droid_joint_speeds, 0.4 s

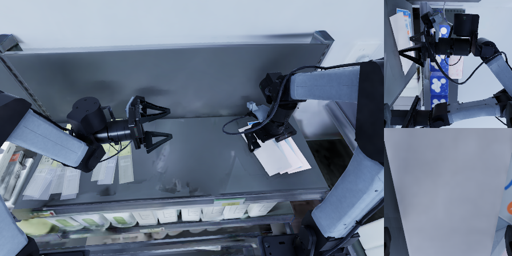R joints 4 103 61 -48 1 -14, 304 -294 27, 1 -2 -100, 30 -95 2, 98. L joints -25 109 35 73 58 -90, 296 14 153, 12 -99 -1, 3 -1 100, 98. Camera -58 -19 588, 62 -6 -79, -7 -100 2

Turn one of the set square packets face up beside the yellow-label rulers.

[0.00, 0.06, -0.01, 0.01, 0.00, 0.00, 0.00, 0.00, 0.00, 0.00, -0.01, 0.00, 0.01, 0.00]
